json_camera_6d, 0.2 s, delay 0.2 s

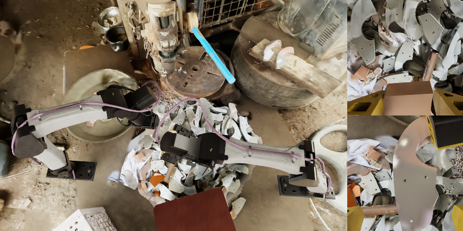R -16 99 723, -45 -3 89, 40 -90 17, 76. L -95 36 791, 34 34 88, 92 7 -38, 40. Camera 1021, -4 -39 -92
{"right": {"position": [-0.016, 0.099, 0.723], "rotation": [-0.798, -0.429, -0.422, 0.397, -0.902, 0.166], "gripper": 0.076}, "left": {"position": [-0.095, 0.036, 0.791], "rotation": [0.187, -0.939, 0.288, 0.921, 0.066, -0.384], "gripper": 0.040}}

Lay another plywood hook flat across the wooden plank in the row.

{"right": {"position": [-0.027, 0.091, 0.737], "rotation": [-0.786, -0.436, -0.438, 0.402, -0.899, 0.173], "gripper": 0.078}, "left": {"position": [-0.095, 0.037, 0.791], "rotation": [0.187, -0.939, 0.289, 0.921, 0.066, -0.383], "gripper": 0.000}}
